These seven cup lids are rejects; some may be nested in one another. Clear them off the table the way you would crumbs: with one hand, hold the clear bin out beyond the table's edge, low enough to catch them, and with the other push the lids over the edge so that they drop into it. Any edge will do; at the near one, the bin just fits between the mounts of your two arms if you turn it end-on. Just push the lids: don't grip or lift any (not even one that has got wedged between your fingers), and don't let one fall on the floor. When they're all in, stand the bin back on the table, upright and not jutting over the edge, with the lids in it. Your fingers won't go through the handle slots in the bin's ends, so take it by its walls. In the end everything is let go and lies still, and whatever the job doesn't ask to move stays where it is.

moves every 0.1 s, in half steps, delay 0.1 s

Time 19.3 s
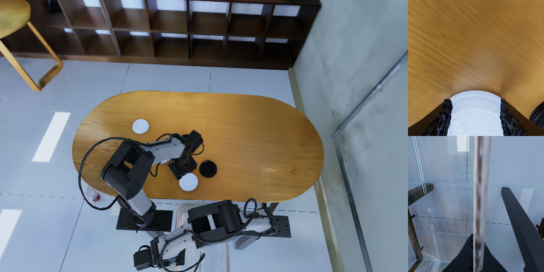C558 R478761270510600500401510504003 L487736347500600498583501555049

L544500435500512500500
L541500434
L536500431500492500500
L534502430500484500500
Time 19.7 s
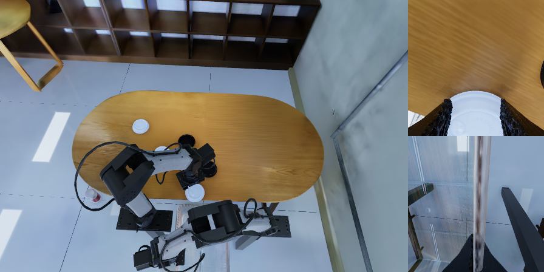C558 R478761270510600500401510504003 L494736335500600498589501545049

L535500434500480500500
L535500435500480500500
L527474460501482502500
L515450482501482502500
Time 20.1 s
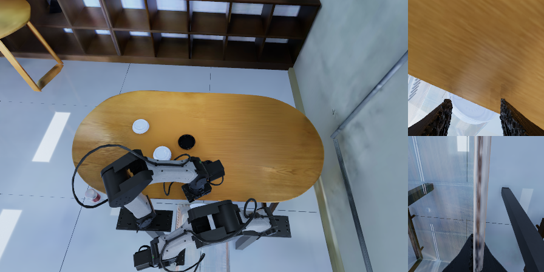C558 R478761270510600500401510504003 L500736323500600498588501547049

L513438525501496502500
L512436555501510504500
L508460575501528508500
L506484580500542513500
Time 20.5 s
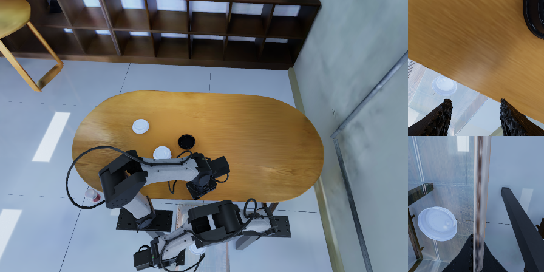C558 R478761270510600500401510504003 L506727327505600500586496550049

L497504554497540516500
L501508552499546515500
L508504561500552513500
L508502554501542510500
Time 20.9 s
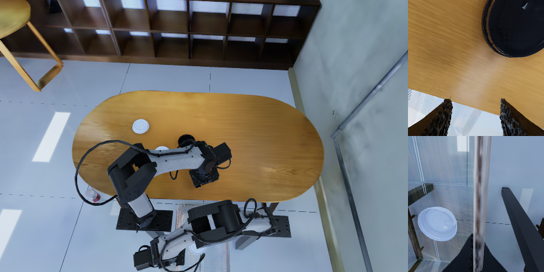C558 R478761270510600500401510504003 L508727336503600500594497535049

L508502554501542510500
L504504549501540510500
L508504554501540510500
L502506544501532510500
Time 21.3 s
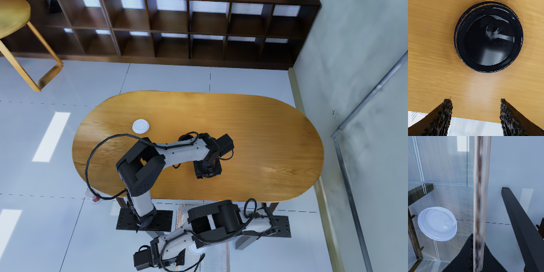C558 R478761270510600500401510504003 L511726344503600501598497518049

L499506536501528510500
L498506532499526511500
L498506532499522511500
L497508530499520511500
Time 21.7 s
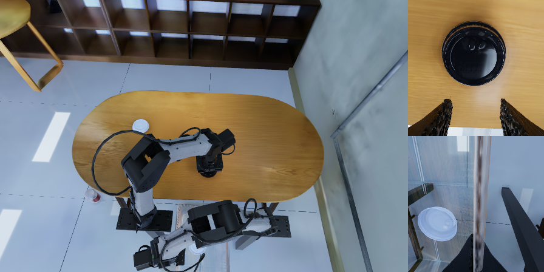C558 R478761270510600500401510504003 L513726348503600502600497506049

L494508527499518511500
L494508527499518511500
L495508529499516511500
L493508523499514511500
